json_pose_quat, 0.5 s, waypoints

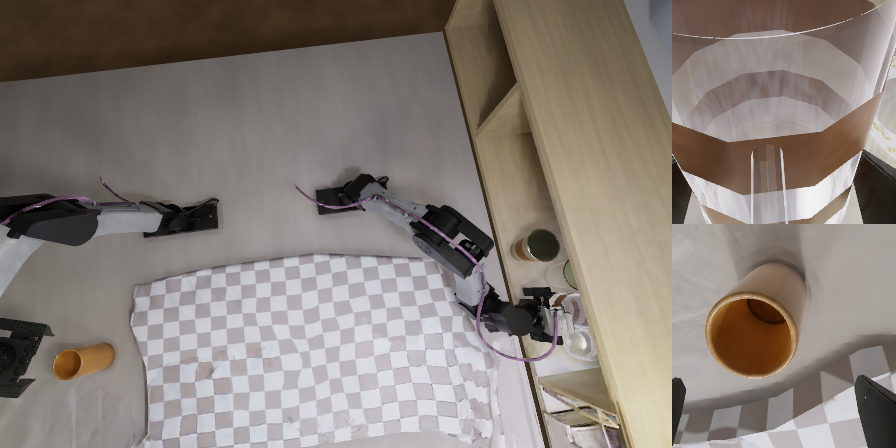R 313 -484 155, 0 -44 -90, -95 28 -13, 87. L 381 714 36, 2 100 -1, 100 -2 -4, 79. Camera 284 163 907, -22 3 -97, 13 99 0
{"right": {"position": [0.313, -0.484, 0.155], "rotation": [0.132, 0.574, -0.788, 0.180], "gripper": 0.087}, "left": {"position": [0.381, 0.714, 0.036], "rotation": [0.503, -0.514, -0.488, -0.494], "gripper": 0.079}}

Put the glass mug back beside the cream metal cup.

{"left": {"position": [0.388, 0.733, 0.034], "rotation": [0.499, -0.509, -0.488, -0.503], "gripper": 0.038}}
